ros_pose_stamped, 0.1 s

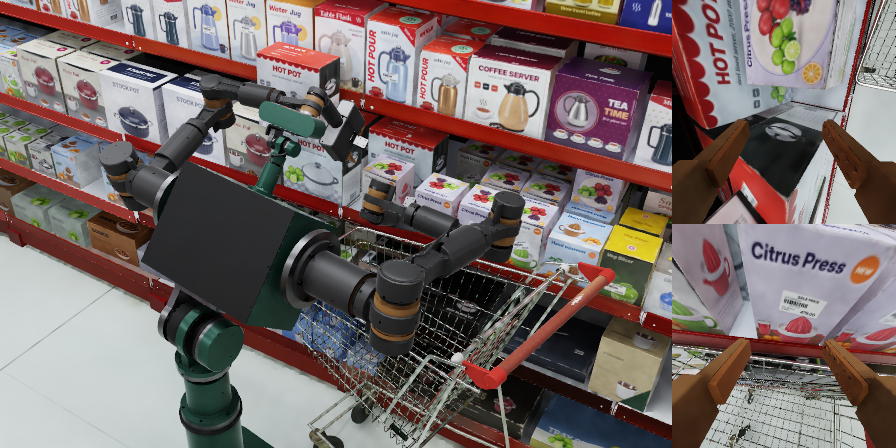R 678 -94 121, 85 8 -52, 16 -98 12, 50. L 734 153 221, 58 -1 -81, -81 -10 -58, 51. Base. Head 0 30. Camera -733 -980 1237, 64 52 -56, 64 -77 0
right_pose: {position: {x: 0.6783, y: -0.0941, z: 0.1213}, orientation: {x: 0.865, y: 0.100, z: 0.492, w: 0.012}}
right_gripper: {position: 0.0500}
left_pose: {position: {x: 0.7336, y: 0.1531, z: 0.2207}, orientation: {x: -0.704, y: 0.642, z: -0.230, w: 0.200}}
left_gripper: {position: 0.0510}
base: {forward: 0.0000, left: 0.0000, turn_left: 0.000}
head: {pan: 0.000, tilt: 0.521}

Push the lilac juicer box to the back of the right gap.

right_pose: {position: {x: 0.6784, y: -0.0918, z: 0.1233}, orientation: {x: 0.862, y: 0.062, z: 0.503, w: -0.014}}
right_gripper: {position: 0.0502}
left_pose: {position: {x: 0.7335, y: 0.1532, z: 0.2207}, orientation: {x: -0.704, y: 0.642, z: -0.230, w: 0.200}}
left_gripper: {position: 0.0496}
